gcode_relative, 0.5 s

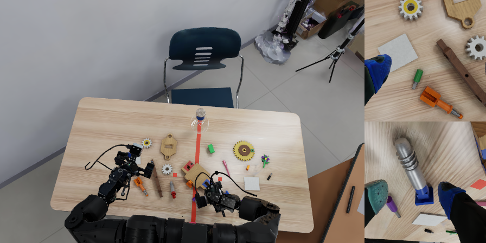R 199 -117 27, 13 -28 -95, 93 37 2, 49. L 309 249 152, 61 -19 -77, -29 -96 1, 94. Camera -28 50 1249, 44 3 -90, 9 -100 1

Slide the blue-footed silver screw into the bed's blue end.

T1 G91 G1 X-0.7 Y-1.9 Z-12.1 A0.0 B0.1 C0.1 S45.8
